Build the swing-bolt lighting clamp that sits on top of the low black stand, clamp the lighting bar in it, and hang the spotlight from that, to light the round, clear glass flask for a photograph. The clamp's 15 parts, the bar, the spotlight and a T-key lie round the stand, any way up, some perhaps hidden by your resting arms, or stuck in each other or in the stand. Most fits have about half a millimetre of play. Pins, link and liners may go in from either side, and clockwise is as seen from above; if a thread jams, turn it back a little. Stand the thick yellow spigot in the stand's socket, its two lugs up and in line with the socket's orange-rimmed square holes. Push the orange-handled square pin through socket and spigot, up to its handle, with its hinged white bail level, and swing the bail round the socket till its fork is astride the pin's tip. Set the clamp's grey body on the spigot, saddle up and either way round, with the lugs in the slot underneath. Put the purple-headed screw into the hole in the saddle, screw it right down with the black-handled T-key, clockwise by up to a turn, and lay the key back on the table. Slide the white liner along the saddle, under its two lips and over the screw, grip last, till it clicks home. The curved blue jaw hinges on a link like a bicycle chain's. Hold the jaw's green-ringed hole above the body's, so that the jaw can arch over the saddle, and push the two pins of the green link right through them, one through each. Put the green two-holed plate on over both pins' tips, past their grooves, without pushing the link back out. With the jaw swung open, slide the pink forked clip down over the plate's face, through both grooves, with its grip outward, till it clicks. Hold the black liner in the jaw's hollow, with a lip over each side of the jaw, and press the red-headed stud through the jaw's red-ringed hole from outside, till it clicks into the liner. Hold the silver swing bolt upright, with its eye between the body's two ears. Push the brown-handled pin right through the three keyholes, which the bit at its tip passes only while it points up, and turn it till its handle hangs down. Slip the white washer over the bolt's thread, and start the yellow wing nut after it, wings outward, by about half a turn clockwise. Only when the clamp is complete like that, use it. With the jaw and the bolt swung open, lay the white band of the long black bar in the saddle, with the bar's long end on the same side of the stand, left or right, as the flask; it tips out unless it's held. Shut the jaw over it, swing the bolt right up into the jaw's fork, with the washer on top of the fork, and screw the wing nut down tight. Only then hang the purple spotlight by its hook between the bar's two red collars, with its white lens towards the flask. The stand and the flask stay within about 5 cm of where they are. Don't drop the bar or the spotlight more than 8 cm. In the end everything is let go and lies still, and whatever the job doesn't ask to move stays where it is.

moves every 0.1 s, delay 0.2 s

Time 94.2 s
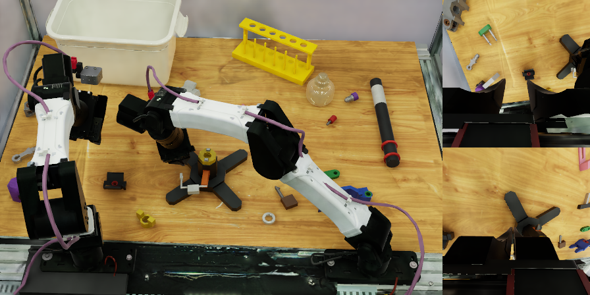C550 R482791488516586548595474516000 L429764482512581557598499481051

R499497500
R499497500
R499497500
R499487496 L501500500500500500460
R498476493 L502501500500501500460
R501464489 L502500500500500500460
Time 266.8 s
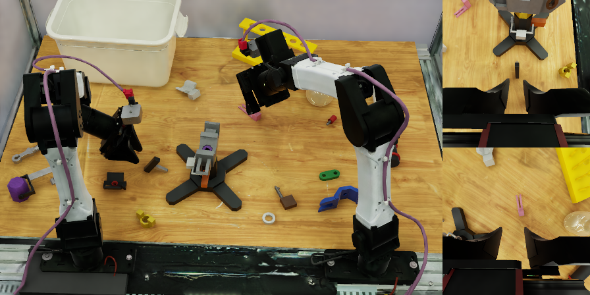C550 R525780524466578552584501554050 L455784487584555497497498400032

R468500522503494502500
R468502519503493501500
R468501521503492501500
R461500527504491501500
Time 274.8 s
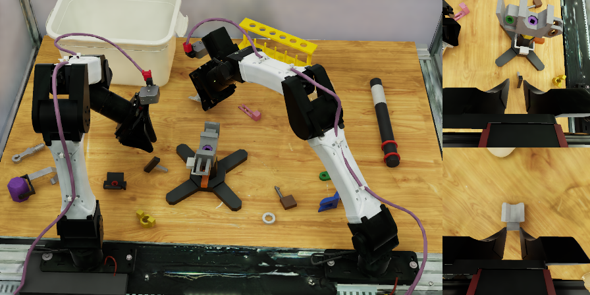C550 R497792539457579543572501569027 L466778492582555485497477403032

R521447492509498506490 L520492509483496501500
R522448491509498506490 L520493508483496501500
R526451487508498505490 L521492510483496501500
R517456494508498505490 L517492508487496500500
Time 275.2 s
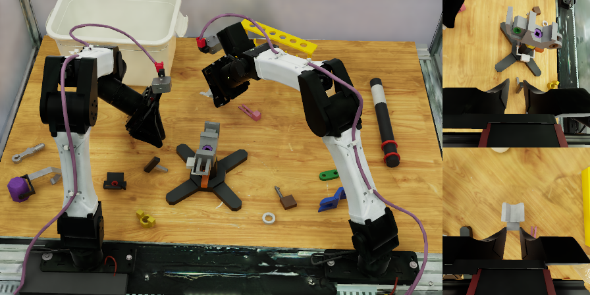C550 R506785532457578544572501569027 L471778494581555478500463407032

R517456494508498505490 L517496507487496499500
R518457491507498505490 L518498507486496499500
R526459483505498504490 L522501511485496498500
R521461489506499504490 L520500509488497498500
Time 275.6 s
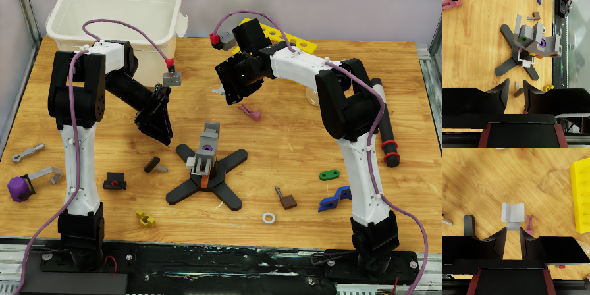C550 R512779528456577546572501569027 L474779496580554474502454411032

R522459488506498504490 L514496505491497497500
R523462484505498503490 L508491504495497497500
R528465477503498502490 L507488505498497496500
R523468482503498502490 L506490505499498496500
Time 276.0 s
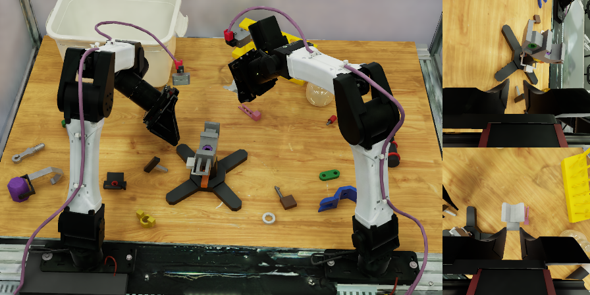C550 R521770523454575548573500569027 L478781497580553470504446416032

R524466482503498502490 L506490505499498496500
R525468481502497502490 L505492505499498497500
R531470475 L504495503
R525473479 L502499501
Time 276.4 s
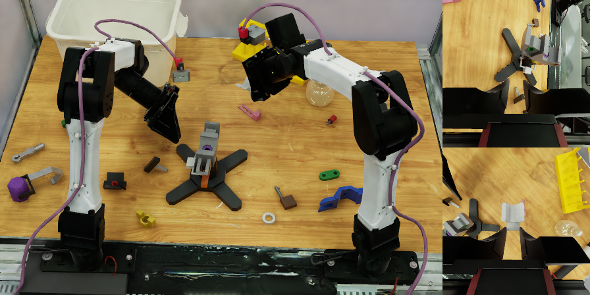C550 R527764518454574549573500569027 L479779498581551471504446416032

R518476479504493505490
R511481478507487510490
R509486476508482514490
R506480480512479518490
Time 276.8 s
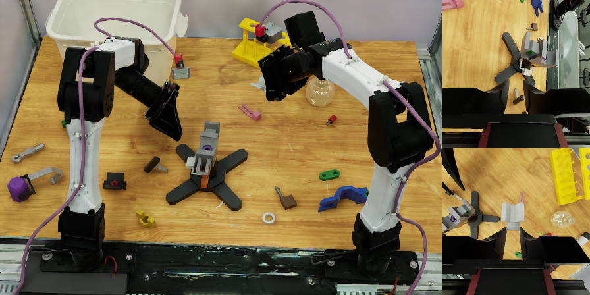C550 R535760511451574547571502570027 L479779498582549471504444417032

R500473485516477521490
R497472485517475522490
R496472484517474522490
R496473483517473522490
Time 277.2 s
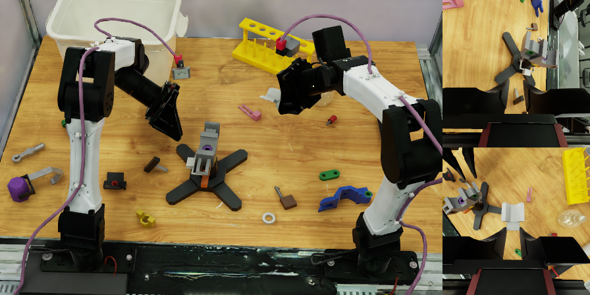C550 R540760503435563542560508580027 L479779498582549471504444417032

R496473481518473522490
R497474478518473523490
R497473476518473523490
R498473476517473523490
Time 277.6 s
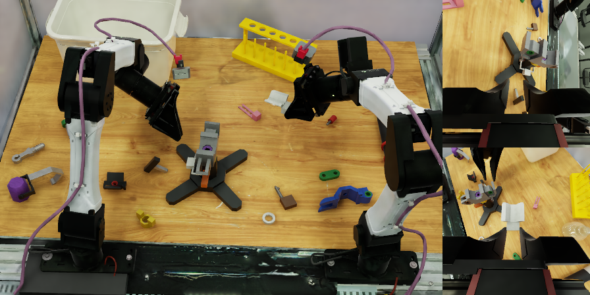C550 R542758498418546533542510590027 L479779498582549471504444417032

R490482474516475521490
R483494469513477519490
R473511470507483514490
R469516476506489510490
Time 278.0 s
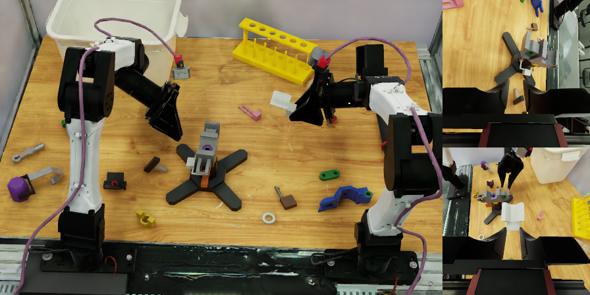C550 R542756492406528521523504597027 L479779498582549471504444417032

R464514483507493508490
R473501493508496506490
R475500500509499505490
R475503503508501504490
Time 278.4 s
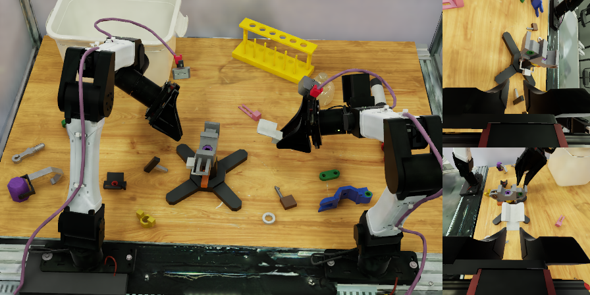C550 R533767482403522511512507599027 L479779498582549471504444417032

R471514498506501503490
R476511499504501502490
R479508504504502502490
R481503508505503503490
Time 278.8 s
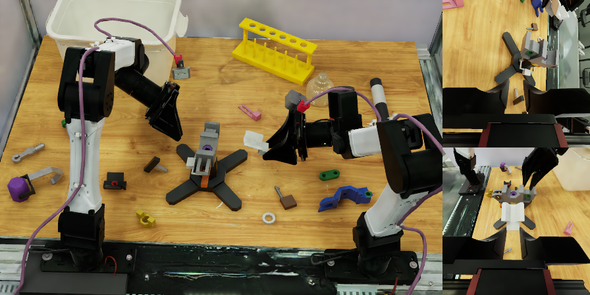C550 R525773478403521509510504599027 L479779498582549471504444417032

R480506505504502502490
R482508502503502502490
R486502505503502502490
R487496508504502502490
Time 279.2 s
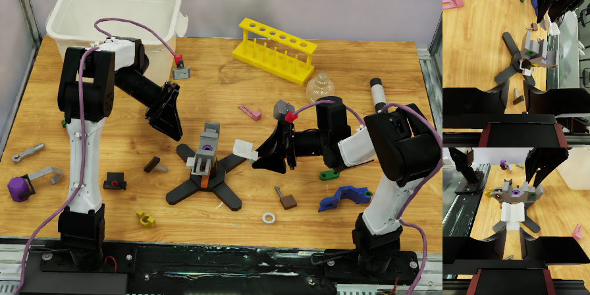C550 R520777477403521510511503599027 L479779498582549471504444417032

R487493509503502502490
R487493509503501502490
R487493509502501502490
R487493510502501502490
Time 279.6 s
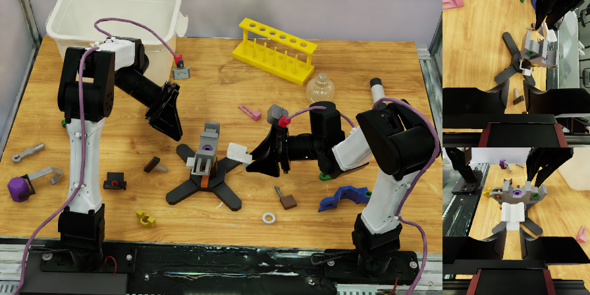C550 R517778477403520511512502599027 L479779498582549471504444417032

R486492511503501502490
R488490511503501502490
R490489512503501502490
R493488512504501503490
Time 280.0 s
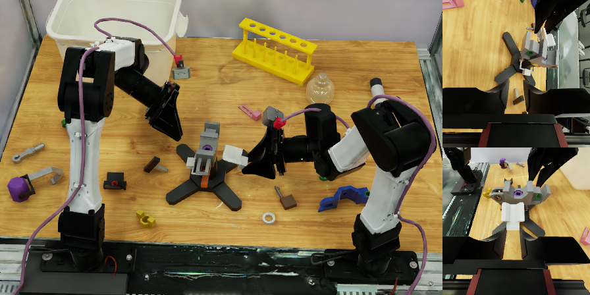C550 R515780477403521511512503599027 L479779498582549471504444417032

R493488512504501503490
R493489511503501502490
R494490510503501502490
R495491508503500502490
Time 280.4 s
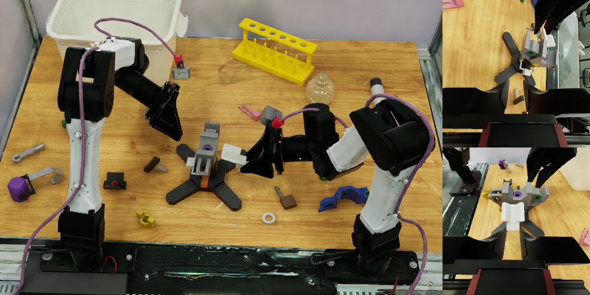C550 R515779477403520512513502599027 L479779498582549471504444417032

R497495505
R499498502
hold
hold
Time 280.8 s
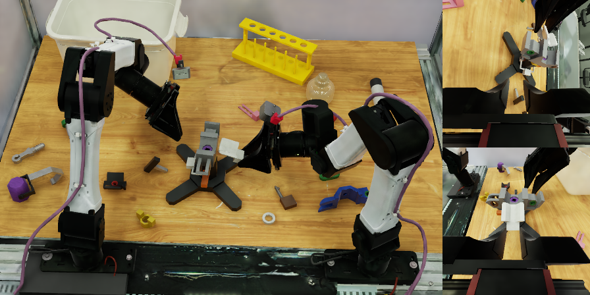C550 R514777480403518513513500599027 L479779498582550471504444417032

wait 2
R498499499
R497500500500500502490
R495500500
R494500500
R495500500
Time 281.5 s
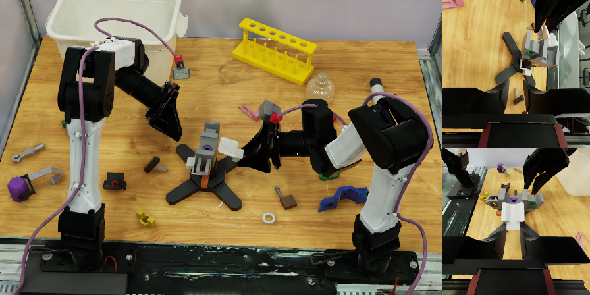C550 R513777480402517513513500599027 L479779498582550471504444417032

R495499501
R496500502
R496500502
R497501502
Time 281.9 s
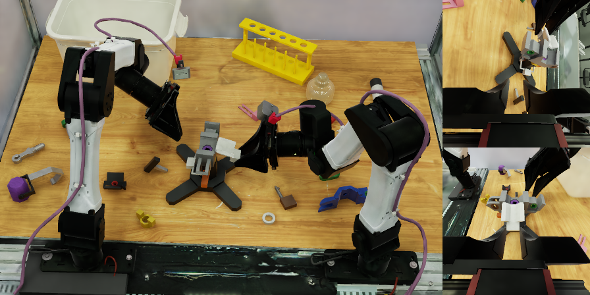C550 R511776479402516512512500599027 L479779498582550471504444417032

R498501502
R499502502
R499502501
R499502501
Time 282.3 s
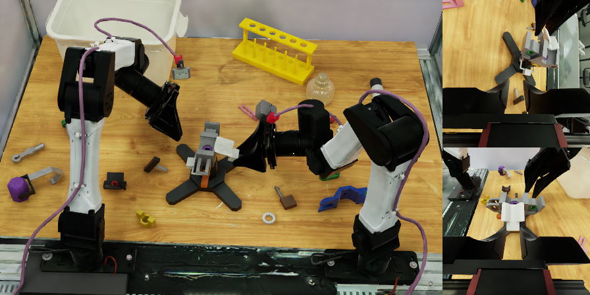C550 R511776480402516512512500599027 L479779498582550471504444417032

hold
R500503500
R500504500
R500505500
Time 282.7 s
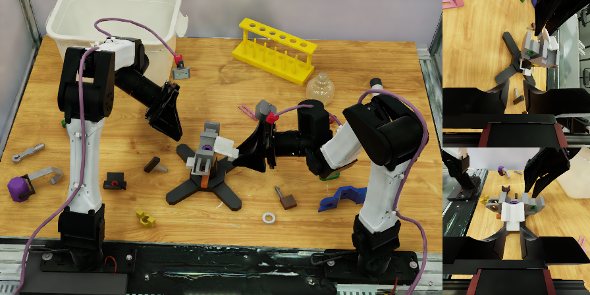C550 R510776480402516513513500599027 L479779498582550471504444417032

R500506499
R500507499
R500508499
R500509499
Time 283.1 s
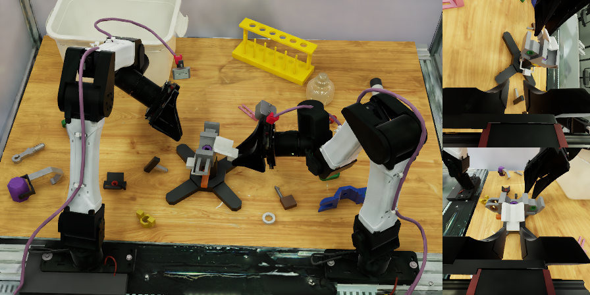C550 R510776480402515512512499599028 L479779498582550471504444417032

R501509499497501498490
R501507498497501494490
R502505498496501490490
R502504498496501487490
